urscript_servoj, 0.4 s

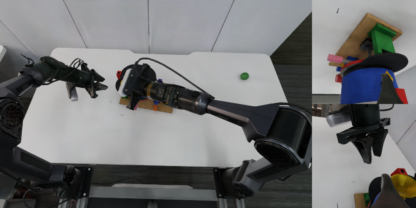R joints 52 101 -67 -39 -5 10, 315 110 273, 48 75 -45, 87 -34 36, 32. L joints 7 100 -62 -46 49 -77, 374 227 178, 28 -52 -81, 91 41 5, 37. Camera -12 3 765, 44 -2 -90, 0 -100 2
servoj([0.8991, 1.7669, -1.1626, -0.6853, -0.0925, 0.1731]) # right
rq_move(173) # right
servoj([0.1154, 1.7503, -1.0772, -0.8027, 0.8624, -1.3480]) # left
rq_move(159) # left

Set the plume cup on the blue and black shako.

servoj([0.8379, 1.9042, -1.3505, -0.7356, -0.2290, 0.4199]) # right
rq_move(255) # right
servoj([0.1639, 1.7573, -1.0127, -0.9610, 0.8868, -1.4236]) # left
rq_move(161) # left
